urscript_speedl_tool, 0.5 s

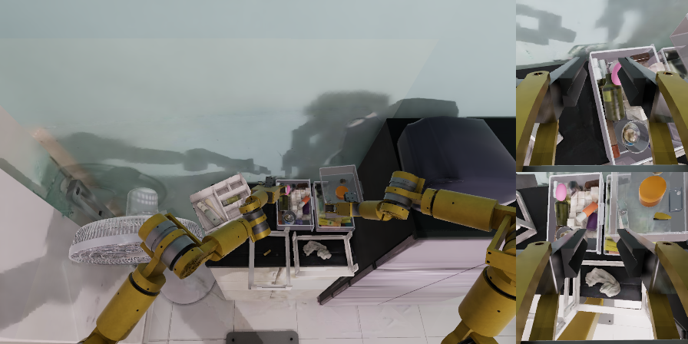R 279 1040 449, -16 90 41, 99 15 5, 34. L 88 1130 585, 28 76 58, 96 -18 -21, 36. Camera 1273, 1 87 50, 100 -1 0

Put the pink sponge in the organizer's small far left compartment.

speedl(in_tool([0.000, 0.000, 0.000, 0.00, 0.00, 0.00]), a=5) # right
rq_move(159) # right
speedl(in_tool([-0.017, 0.055, 0.042, -0.19, 0.08, 0.18]), a=5) # left
rq_move(148) # left
